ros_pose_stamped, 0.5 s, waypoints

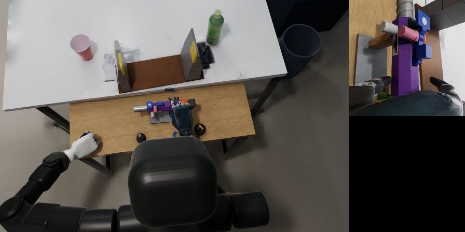R 442 -26 75, 64 49 -59, 68 -1 73, 57, tips -19 89 159, -25 163 173, -25 101 110, -42 106 103, -57 111 98. L 354 346 -35, 49 11 -86, 17 -98 -3, 64, tips 7 83 167, 3 156 184, 26 102 112, 42 102 104, 58 110 101. Camera 7 -12 1219, 32 -2 -95, -11 -99 -1
right_pose: {position: {x: 0.4425, y: -0.0255, z: 0.0754}, orientation: {x: 0.559, y: 0.694, z: 0.440, w: 0.110}}
right_gripper: {position: 0.0569}
right_thumb: {thumb_x: -0.0194, thumb_y: 0.0885, thumb_z: 0.1586}
right_index: {index_x: -0.0246, index_y: 0.1628, index_z: 0.1727}
right_middle: {middle_x: -0.0248, middle_y: 0.1007, middle_z: 0.1096}
right_ring: {ring_x: -0.0417, ring_y: 0.1056, ring_z: 0.1030}
right_little: {little_x: -0.0571, little_y: 0.1113, little_z: 0.0979}
left_pose: {position: {x: 0.3540, y: 0.3456, z: -0.0353}, orientation: {x: -0.962, y: -0.078, z: -0.258, w: 0.038}}
left_gripper: {position: 0.0641}
left_thumb: {thumb_x: 0.0067, thumb_y: 0.0833, thumb_z: 0.1666}
left_index: {index_x: 0.0026, index_y: 0.1563, index_z: 0.1841}
left_middle: {middle_x: 0.0260, middle_y: 0.1019, middle_z: 0.1122}
left_ring: {ring_x: 0.0421, ring_y: 0.1025, ring_z: 0.1036}
left_little: {little_x: 0.0578, little_y: 0.1096, little_z: 0.1010}

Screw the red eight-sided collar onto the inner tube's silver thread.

right_pose: {position: {x: 0.4477, y: -0.0200, z: 0.0612}, orientation: {x: 0.560, y: 0.695, z: 0.438, w: 0.108}}
right_gripper: {position: 0.0629}
right_thumb: {thumb_x: -0.0194, thumb_y: 0.0886, thumb_z: 0.1585}
right_index: {index_x: -0.0246, index_y: 0.1623, index_z: 0.1727}
left_pose: {position: {x: 0.3555, y: 0.3447, z: -0.0368}, orientation: {x: -0.962, y: -0.078, z: -0.259, w: 0.038}}
left_gripper: {position: 0.0704}
left_index: {index_x: 0.0027, index_y: 0.1558, index_z: 0.1841}
